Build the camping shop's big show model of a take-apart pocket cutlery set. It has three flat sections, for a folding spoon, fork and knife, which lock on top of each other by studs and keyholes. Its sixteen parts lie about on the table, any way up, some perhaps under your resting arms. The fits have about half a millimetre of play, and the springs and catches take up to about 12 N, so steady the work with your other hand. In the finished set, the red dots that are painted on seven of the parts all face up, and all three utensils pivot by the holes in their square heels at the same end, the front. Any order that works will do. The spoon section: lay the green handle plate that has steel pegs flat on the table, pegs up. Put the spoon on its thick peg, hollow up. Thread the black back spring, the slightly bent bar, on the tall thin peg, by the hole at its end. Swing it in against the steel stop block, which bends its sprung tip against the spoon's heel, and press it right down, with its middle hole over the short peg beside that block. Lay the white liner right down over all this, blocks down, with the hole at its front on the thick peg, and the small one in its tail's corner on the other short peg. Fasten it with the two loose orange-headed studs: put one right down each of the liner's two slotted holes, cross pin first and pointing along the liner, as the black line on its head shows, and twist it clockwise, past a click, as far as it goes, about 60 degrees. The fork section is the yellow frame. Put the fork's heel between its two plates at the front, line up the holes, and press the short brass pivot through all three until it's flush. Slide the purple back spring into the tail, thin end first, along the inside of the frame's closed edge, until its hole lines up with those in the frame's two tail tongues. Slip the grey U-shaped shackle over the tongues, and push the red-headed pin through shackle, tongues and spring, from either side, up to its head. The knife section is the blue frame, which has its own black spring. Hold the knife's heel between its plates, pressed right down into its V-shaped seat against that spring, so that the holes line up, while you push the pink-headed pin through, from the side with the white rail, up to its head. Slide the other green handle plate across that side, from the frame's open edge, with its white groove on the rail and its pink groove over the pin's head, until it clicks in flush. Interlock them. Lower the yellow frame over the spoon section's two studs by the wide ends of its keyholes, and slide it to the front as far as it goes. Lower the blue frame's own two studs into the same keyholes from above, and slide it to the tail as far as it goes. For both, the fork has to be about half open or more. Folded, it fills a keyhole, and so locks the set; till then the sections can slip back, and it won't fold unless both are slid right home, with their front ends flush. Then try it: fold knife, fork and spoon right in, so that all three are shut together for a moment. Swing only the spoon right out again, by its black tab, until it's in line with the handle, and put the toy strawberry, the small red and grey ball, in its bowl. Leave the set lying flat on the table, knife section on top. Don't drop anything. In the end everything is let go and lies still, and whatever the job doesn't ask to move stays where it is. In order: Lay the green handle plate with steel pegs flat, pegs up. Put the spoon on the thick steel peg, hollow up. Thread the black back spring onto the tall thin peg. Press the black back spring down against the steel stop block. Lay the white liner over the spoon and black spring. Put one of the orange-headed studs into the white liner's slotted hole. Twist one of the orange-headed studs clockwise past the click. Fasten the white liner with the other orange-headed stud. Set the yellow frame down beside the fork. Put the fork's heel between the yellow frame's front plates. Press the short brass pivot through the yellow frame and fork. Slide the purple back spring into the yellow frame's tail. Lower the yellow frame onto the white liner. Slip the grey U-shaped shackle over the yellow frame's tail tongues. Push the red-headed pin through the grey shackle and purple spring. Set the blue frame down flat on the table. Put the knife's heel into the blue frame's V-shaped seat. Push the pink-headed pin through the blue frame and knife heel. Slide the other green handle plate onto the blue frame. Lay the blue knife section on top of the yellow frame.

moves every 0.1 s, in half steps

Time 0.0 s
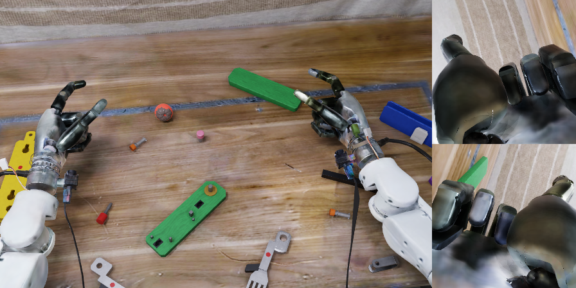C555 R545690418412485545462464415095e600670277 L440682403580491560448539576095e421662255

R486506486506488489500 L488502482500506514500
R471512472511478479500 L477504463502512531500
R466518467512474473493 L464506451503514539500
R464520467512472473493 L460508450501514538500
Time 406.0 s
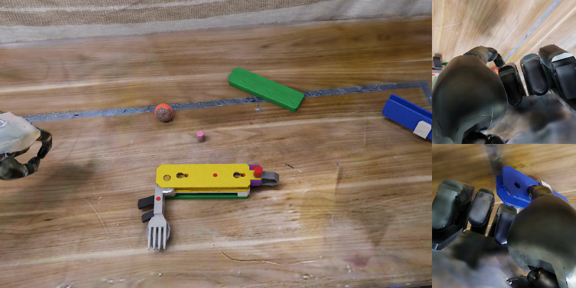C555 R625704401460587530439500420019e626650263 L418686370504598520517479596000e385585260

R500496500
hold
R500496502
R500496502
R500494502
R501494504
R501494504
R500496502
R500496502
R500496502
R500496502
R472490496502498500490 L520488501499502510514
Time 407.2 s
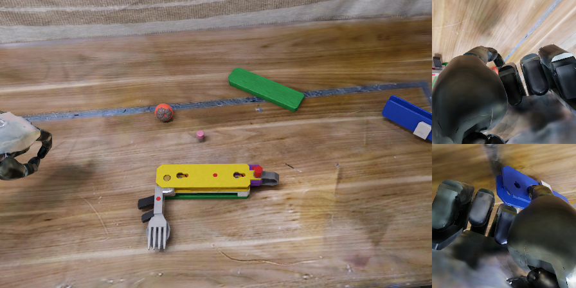C555 R624705401460587530439500420019e626651263 L418686370502598520517480596001e385585260

R443484488504496503490 L538474501497506520508
R423482484506492503490 L560460502499508522505
R451488489504494503490 L542470502500506514500
R453486490504496503490 L545474498500506514505
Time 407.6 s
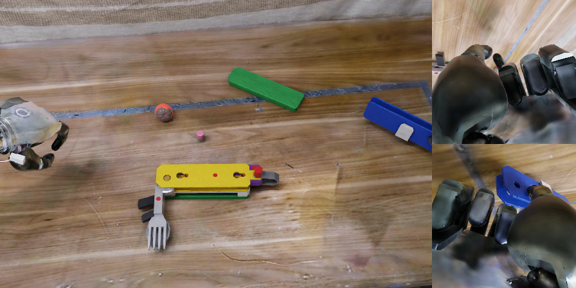C555 R613702398458585531442501418019e625652260 L426681371490598519523483596007e385581260

R443484486504496503490 L547476498497506520506
R424482482504492503490 L565466498499508522500
R449488489 L546472502500506514500
R449490489504496501490 L550474501500506514508
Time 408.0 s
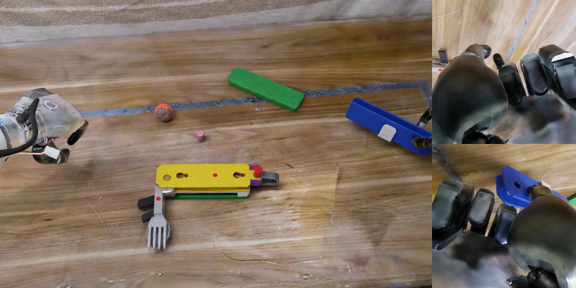C555 R603700396455584531445501417019e624653257 L434677371480596519527487595009e386577263

R440490484504496503490 L555474499501504520508
R420488479503492504490 L575468498501508522500e520476547
R447492487502494502490 L555482495500508514500e514490532
R449490489504496501490 L557486497502506512508
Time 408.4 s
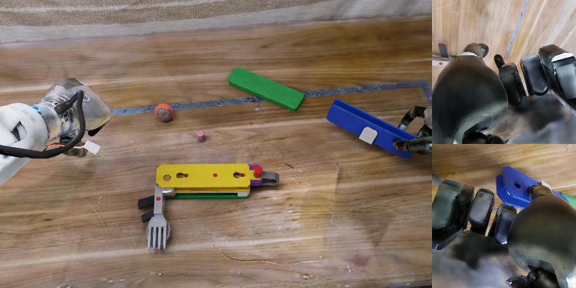C555 R592697393453583531447502415019e623655255 L443671372467592520530490595018e390572271

R439488486504496501490 L561484498502502516508
R420486479503492504490 L583478495504506519505
R447490487502494502490 L559488494503506510500
R449490487502496502490 L558492491501504508507
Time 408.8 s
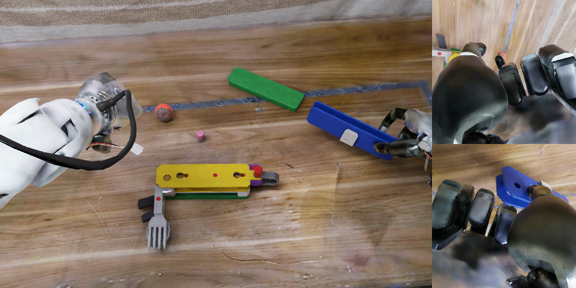C555 R581696390451582531450503414019e622657255 L454667372459588523532491594025e397568282

R439488486504496503490 L559488496503500508507
R420484481506492503490 L581480497505504511500
R447490487504494503490e501498504 L557492493501504506500
R447488489504494503490e501498506 L557496493
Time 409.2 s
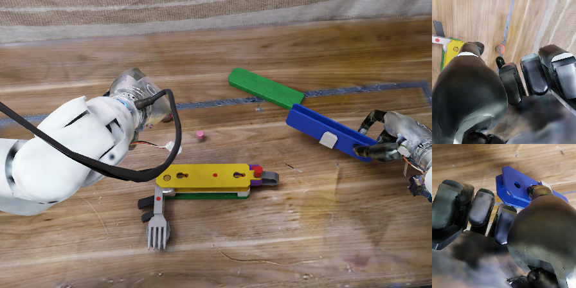C555 R570694387449580531452504412019e621658255 L464664372455585526533490594030e403565290

R441486486504494501490 L561496496502500502500
R420484479504492503490 L581490499504500503500
R447488487 L559496494
R447488489502496502490 L557502493501502496500e528518530
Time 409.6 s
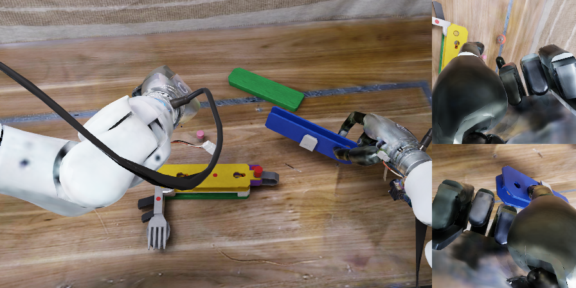C555 R559691384447579531455505411019e620659256 L476662372454585526532488594030e413566299

R439486488504496503490 L561502498499498494500e530524532
R418482481505492505490 L577504498499500494500
R444490484504494503490 L555502499
R447490487502494502490 L528514500499500496500
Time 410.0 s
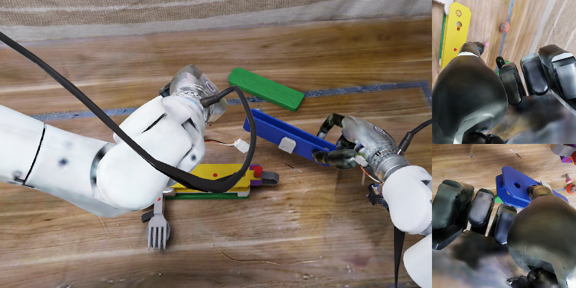C555 R548689381445578531458506410019e618661259 L487663372456586526531487594030e418570304

R439486486504494503490 L508526503
R422482482506492503490 L507534505
R445488487504494503490 L506524503
R445488487502494502490 L502512500
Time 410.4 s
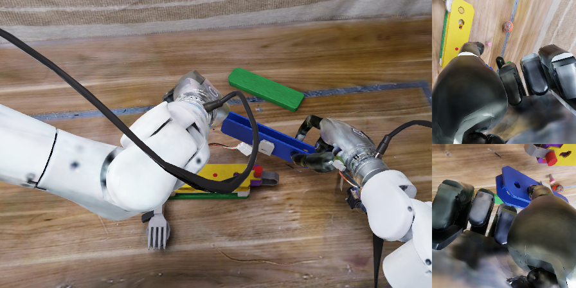C555 R537687378443576531461508408019e615663262 L488667373457587525530487594030e420573306

R437486486504496503490 L500504500
R418482479503492504490
R444490482501494504490 Le492510499
R447488487504494503490 Le492510499
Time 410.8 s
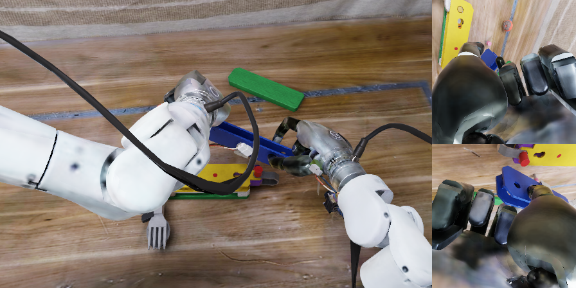C555 R526685376441575530464508407019e611665267 L488667373457586526531487594030e419574306

R439486486504496503490 L498504498
R424484480504492503490
R444488484504494503490
R455490488e475516509
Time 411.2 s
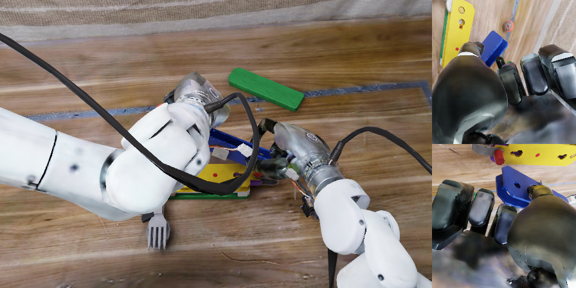C555 R515683373439573530466510407019e607668271 L488667373457587526531487594030e419574306

R461490491502496502490
R459494489502494502490
R471496492
R474494495
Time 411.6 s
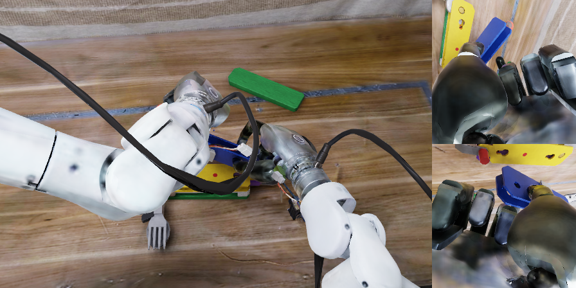C555 R509682371438572530468511406019e603670273 L488667373457587525531487594030e419574306

R476494495e476516495
R478494495502498502490e478516487
R481500493
R487502494
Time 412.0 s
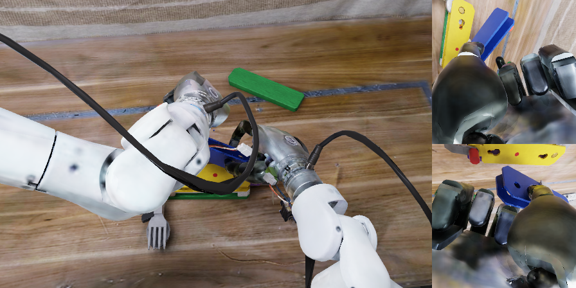C555 R506681370437572529468511406019e600672272 L488667373457587525531487594030e419574306

R484496496502498500490
R488496498e484512486 Le492508497
R494496501e486512486 Le492508497
hold
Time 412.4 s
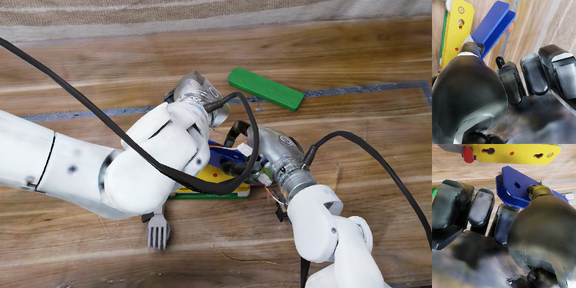C555 R504681370437572529469511406019e597673271 L488667373457587526531487594030e418575306

hold
hold
hold
L494514503
L489524507500500498500
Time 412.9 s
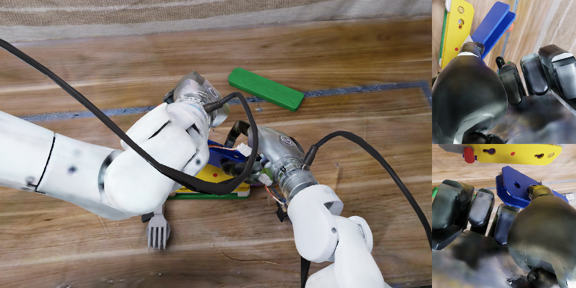C555 R504681370437572529469511406019e597673271 L488668373457587526531487594030e418576306

L487524504
L488524502
L491520505
L492520503
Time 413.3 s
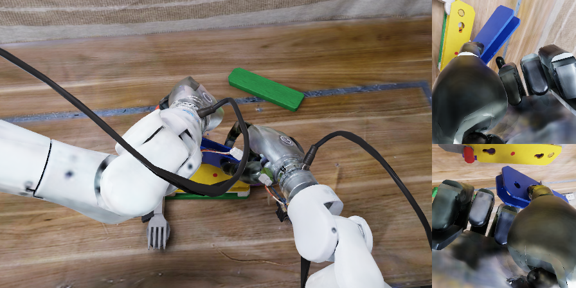C555 R504681370437572529469511406019e597674271 L486672374458587526530487594030e417579306

L492518503
L494512503
L494512503
L494514503
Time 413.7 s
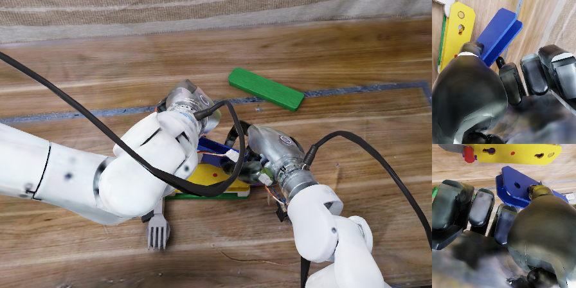C555 R504681370437572529469511406019e597674271 L485674375458587526530487594030e416580306

L494514503
L496510499498500498469
L498504500500500498469
L500502500500500500484
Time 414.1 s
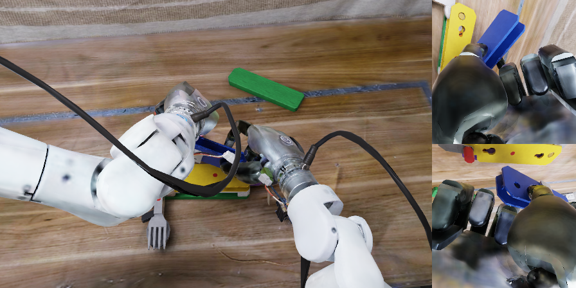C555 R504681370437572529469511406019e597674271 L484676376458587525530487594019e416581305

L500500500500500500484
L500500500500500500484
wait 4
R500500500500500500515
R500500500500500500515
R500500500500500500513
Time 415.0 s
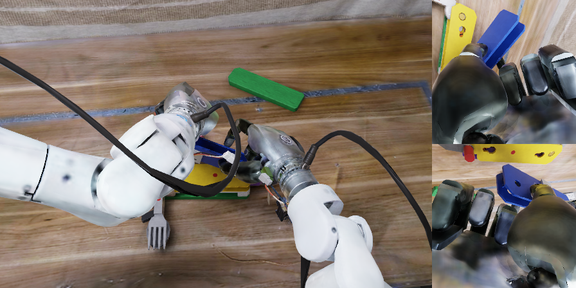C555 R504680370437571530469512406028e597673271 L484676375458587525530487595019e416581305

hold
hold
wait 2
R513486492
R528470486
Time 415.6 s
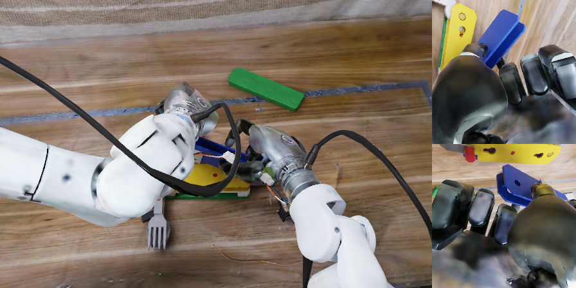C555 R505679369437572529469511406029e598673271 L484676375458587525530487594019e416581305

R538458485
R538456485e518494482
R521472491e506500483
R507492495
